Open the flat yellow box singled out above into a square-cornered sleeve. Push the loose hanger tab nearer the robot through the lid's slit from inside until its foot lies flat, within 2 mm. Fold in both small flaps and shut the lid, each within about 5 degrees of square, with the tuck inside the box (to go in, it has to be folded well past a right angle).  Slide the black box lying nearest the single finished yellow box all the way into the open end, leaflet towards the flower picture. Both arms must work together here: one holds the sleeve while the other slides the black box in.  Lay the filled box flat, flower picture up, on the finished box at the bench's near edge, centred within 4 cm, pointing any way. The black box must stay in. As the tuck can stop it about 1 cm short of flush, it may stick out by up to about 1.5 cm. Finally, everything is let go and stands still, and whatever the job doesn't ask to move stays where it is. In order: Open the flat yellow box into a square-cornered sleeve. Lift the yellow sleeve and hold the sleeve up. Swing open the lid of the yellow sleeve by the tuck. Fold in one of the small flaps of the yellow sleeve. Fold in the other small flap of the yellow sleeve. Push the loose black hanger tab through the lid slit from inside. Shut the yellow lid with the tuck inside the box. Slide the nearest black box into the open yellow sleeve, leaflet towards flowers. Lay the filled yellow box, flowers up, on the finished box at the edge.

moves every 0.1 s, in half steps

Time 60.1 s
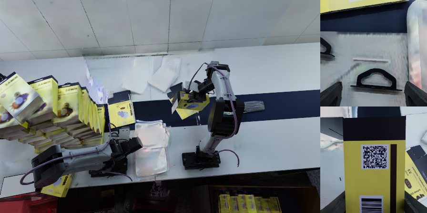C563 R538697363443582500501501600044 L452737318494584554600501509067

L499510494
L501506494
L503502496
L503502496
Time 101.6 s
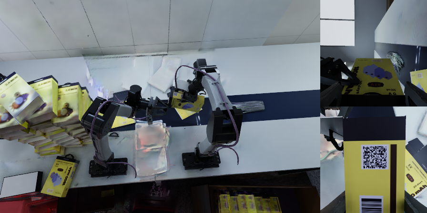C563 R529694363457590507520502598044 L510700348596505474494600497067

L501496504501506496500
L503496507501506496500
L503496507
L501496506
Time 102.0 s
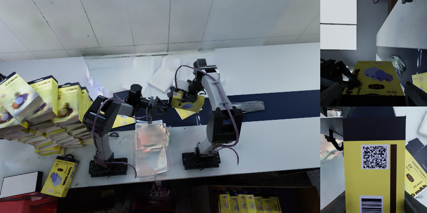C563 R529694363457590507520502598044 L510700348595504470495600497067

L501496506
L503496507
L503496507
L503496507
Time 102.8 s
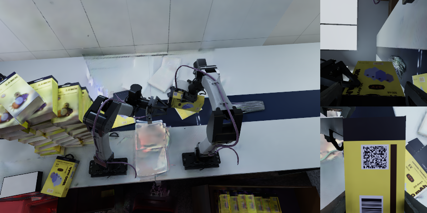C563 R529694363457590507520502598044 L510700348595503469496600496067

L502498502
L501498504
L502498502
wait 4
L502498498502482502500
L504500493503466505500
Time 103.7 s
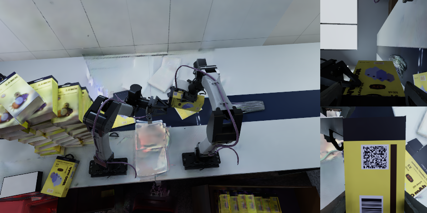C563 R529694363457590507520501598044 L510700349596504473496600497067

L504500491503452507500
R501500496 L506498491503446507500
L509496494504446503500
L511498498504446501500
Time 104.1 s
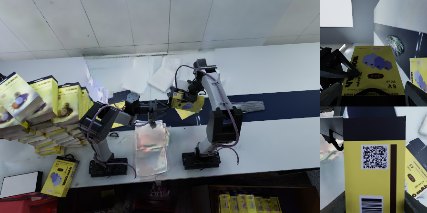C563 R529694362457590506520503598044 L511700348600508499492600498067

L510500502504444501500
L507498506504442501500
L505498507506442501500
L500498508506440499500
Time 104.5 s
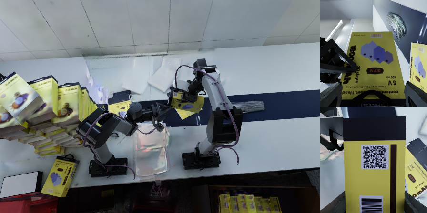C563 R529694362457590506520503598044 L514700347596509526492600498067

R501500504 L498498510506440499500
R501500504 L494498509506440499500
R501500504 L481494512504456499500
R503500505 L466494515504474499500
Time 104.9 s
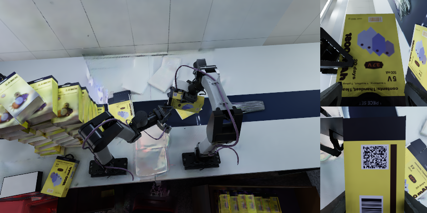C563 R529694362456590506519503598044 L516701349586509549491600497067

R503500507 L456492513502488498500
R504500503 L453492511
L456494505
L464498497502508500500
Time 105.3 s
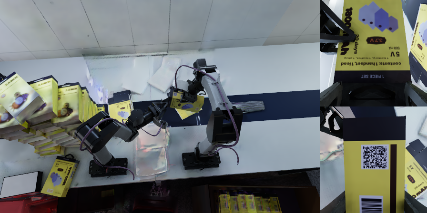C563 R529694362456590506519503598044 L508700355581508558492600497067

L473500492502512500500
L477500491502514502500
L483500492502516502500
L487502495502516502500
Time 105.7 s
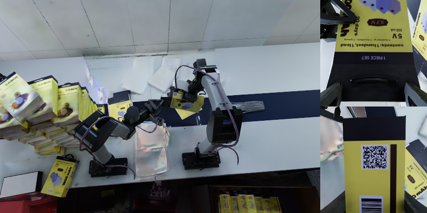C563 R529694362456590506519503598044 L503699359581507559493600497067

L494504501502516502500
L503504505502516502500
L511510506501516504500
L515516505499516506500
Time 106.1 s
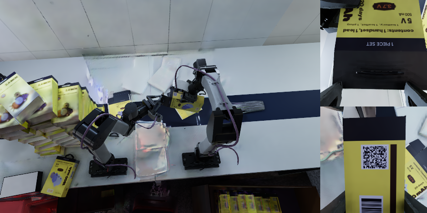C563 R529694362456590506519503598044 L502697363581505559495600498067

L515518495499516506500
L518518494499516506500
L520520490499516506500
L520520492499516506500
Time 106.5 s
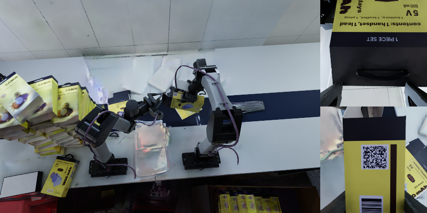C563 R529694362457590506519502598044 L503697367581505559495600498067

L517520485499516506500
L518520483499516506500
L520520484499516506500
L523520487499514506500
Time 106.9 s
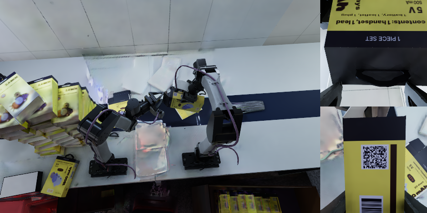C563 R529694362457590506519502598044 L505697369581505558495600499067

L523520487499514506500
L520520482498514508500
L515520479498514508500
L513520476499514506500
